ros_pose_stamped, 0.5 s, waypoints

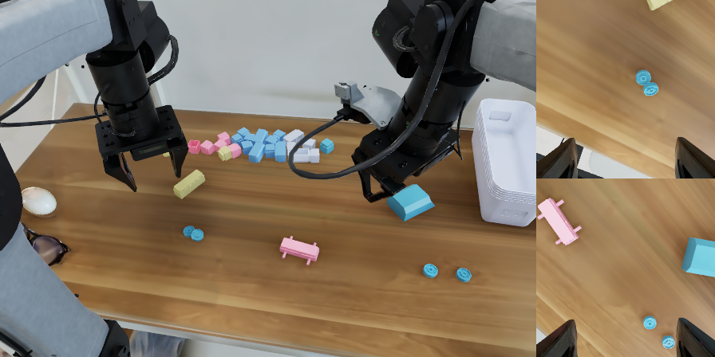R 264 -96 161, 14 16 -98, 71 -70 -1, 61. L 267 228 145, -2 2 -100, 50 -87 -3, 61. Camera -108 -13 554, 67 13 -73, 13 -99 -6
right_pose: {position: {x: 0.2643, y: -0.0960, z: 0.1610}, orientation: {x: -0.917, y: -0.384, z: -0.098, w: 0.046}}
right_gripper: {position: 0.0606}
left_pose: {position: {x: 0.2667, y: 0.2281, z: 0.1452}, orientation: {x: -0.966, y: -0.258, z: 0.006, w: 0.012}}
left_gripper: {position: 0.0609}

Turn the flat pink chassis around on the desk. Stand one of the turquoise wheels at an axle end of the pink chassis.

right_pose: {position: {x: 0.2562, y: -0.0314, z: 0.1008}, orientation: {x: -0.854, y: -0.519, z: -0.037, w: 0.026}}
right_gripper: {position: 0.0485}
left_pose: {position: {x: 0.2672, y: 0.2046, z: 0.0852}, orientation: {x: -0.926, y: -0.365, z: 0.093, w: -0.030}}
left_gripper: {position: 0.0485}
